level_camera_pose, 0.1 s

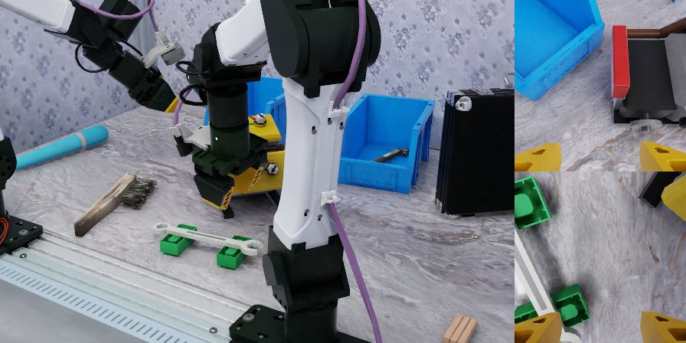R -42 423 908, 1 97 24, 64 -19 75, 47. L -169 365 1209, 72 67 21, 29 -1 -96, 45. Camera 513, 0 39 92, 100 1 0
R489606477501597524564481575047 L458591552572567521529499404045

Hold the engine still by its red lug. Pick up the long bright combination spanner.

R477604472501600502543498590046 L459589552573566519526499404045
